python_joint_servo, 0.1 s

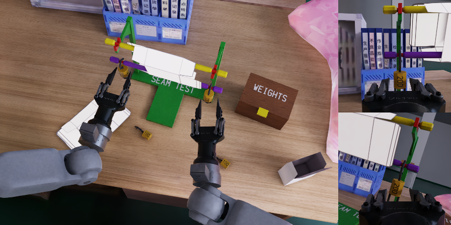R joints -30 58 -54 107 33 -8 67, 556 -22 165, 99 13 1, 12 -95 30, 48. L joints 6 -25 79 -108 -60 -35 -52, 596 247 167, 100 -10 0, -10 -100 0, 44. Camera 92 -6 1163, 38 8 -92, 21 -98 0
right.servo_j([-0.521, 1.012, -0.937, 1.859, 0.580, -0.147, 1.167])
right.gripper.move(0.048)
left.servo_j([0.108, -0.439, 1.375, -1.886, -1.053, -0.617, -0.906])
left.gripper.move(0.044)

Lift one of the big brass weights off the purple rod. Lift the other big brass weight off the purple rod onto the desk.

right.servo_j([-0.570, 1.203, -0.859, 1.745, 0.635, -0.004, 1.346])
right.gripper.move(0.049)
